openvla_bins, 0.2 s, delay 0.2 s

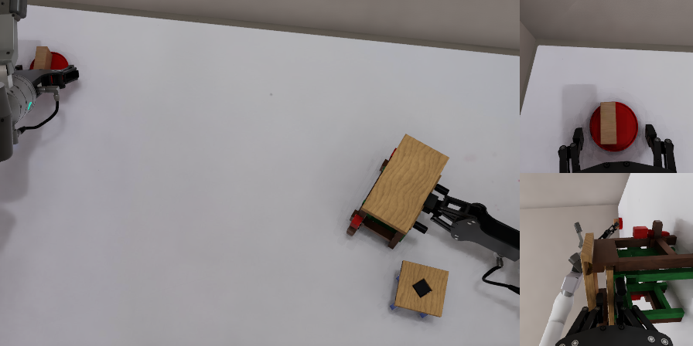R 225 39 936, -88 -45 16, 0 34 94, 13. L -331 -157 1078, -1 -35 94, 100 -1 0, 72. Camera 993, 0 -34 -94

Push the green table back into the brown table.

128 128 128 128 128 128 48 128 127 132 128 128 128 255
